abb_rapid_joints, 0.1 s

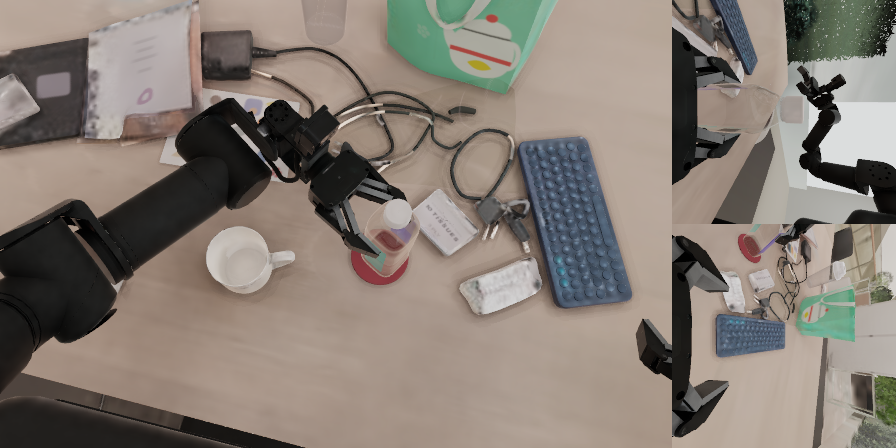R joints 22 -22 -42 -132 -6 55 59, 352 -429 182, 74 33 -59, 37 -93 -5, 107. L joints -38 11 -48 -53 25 -17 -87, 372 -77 127, -48 -87 -12, -88 48 0, 58. Camera 159 -61 810, 29 8 -95, 27 -96 0
T_ROB_R: MoveAbsJ [22.4,-21.6,-41.7,-131.8,-5.8,55.0,59.0], vmax, fine, tool0;
T_ROB_R: g_MoveTo 106.6;
T_ROB_L: MoveAbsJ [-37.8,11.2,-48.1,-53.0,25.0,-16.6,-87.0], vmax, fine, tool0;
T_ROB_L: g_MoveTo 57.9;

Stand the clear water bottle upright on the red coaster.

T_ROB_L: MoveAbsJ [-40.0,11.0,-51.7,-49.5,26.9,-19.0,-87.6], vmax, fine, tool0;
T_ROB_L: g_MoveTo 44.4;
